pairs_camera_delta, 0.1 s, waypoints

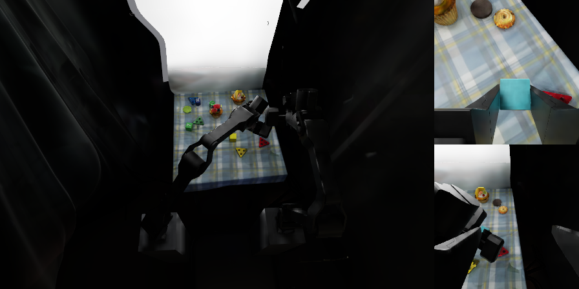R 257 -120 885, -3 -34 94, 100 -4 2, 86. L 157 -85 1099, 23 4 97, 89 40 -23, 26. Camera 979, 1 -49 -87

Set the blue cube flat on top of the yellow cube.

R: position x=+0 y=+0 z=+0 rotation rx=+0.0 ry=+0.0 rz=+0.0 | L: position x=-32 y=+20 z=-13 rotation rx=-0.9 ry=-5.5 rz=-9.4 grip=-26
